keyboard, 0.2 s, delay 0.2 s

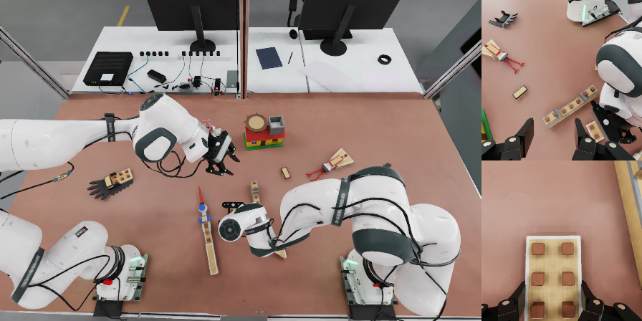R -38 1036 182, 0 97 25, 100 0 0, 64. L -33 686 314, 57 81 -15, -41 12 -90, 51. Camera 1046, -1 90 44, 100 1 0

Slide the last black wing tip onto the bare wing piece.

R> r13 x40 L> a6 f8 w7 k6 q5 j6
